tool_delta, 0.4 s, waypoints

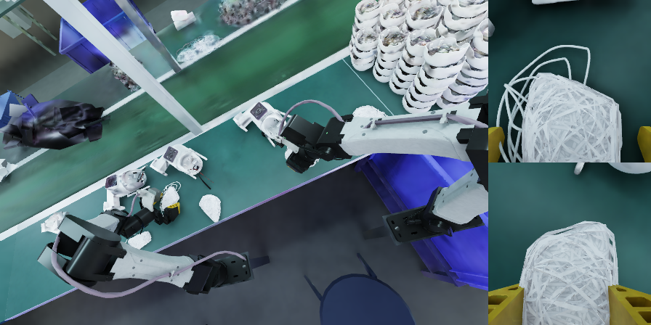R -12 648 275, -34 90 26, 61 0 79, 51. L -530 707 173, 34 66 67, 89 0 -45, 93. Camera 719, -27 89 37, 96 29 0

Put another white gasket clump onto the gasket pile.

R448652435493510515460 L497501500499498499501
